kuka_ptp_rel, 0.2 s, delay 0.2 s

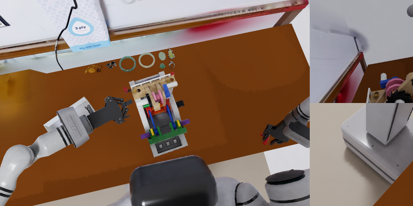R joints 6 66 -107 -60 -95 -90 23, 115 -449 32, -29 26 -92, 70 71 -2, 28. L joints -11 -71 118 108 48 33 -83, 319 43 262, 33 -90 -29, -92 -25 -29, 0. Camera 118 7 975, 25 -6 -97, -22 -97 0

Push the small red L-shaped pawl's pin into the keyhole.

R: PTP_REL {A1 -0.21, A2 0.38, A3 -0.13, A4 0.13, A5 -0.22, A6 0.43, A7 -0.14}
R: GRIP(23.5)
